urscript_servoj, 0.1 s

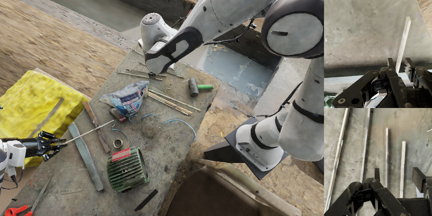R joints 14 30 5 -117 -4 147 -24, 564 -236 28, -1 1 -100, -69 72 2, 53. L joints 22 23 -23 -133 -37 143 127, 486 331 36, -6 -50 -87, 99 -12 0, 22. Camera 153 -4 756, 28 -19 -94, -56 -83 0
servoj([0.2379, 0.5249, 0.0939, -2.0362, -0.0778, 2.5616, -0.4272]) # right
rq_move(101) # right
servoj([0.3818, 0.3934, -0.4038, -2.3268, -0.6538, 2.5043, 2.2227]) # left
rq_move(190) # left

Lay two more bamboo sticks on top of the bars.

servoj([0.2464, 0.5526, 0.0854, -2.0325, -0.0884, 2.5874, -0.4156]) # right
servoj([0.4045, 0.2884, -0.4025, -2.3435, -0.6395, 2.4146, 2.1939]) # left
rq_move(191) # left
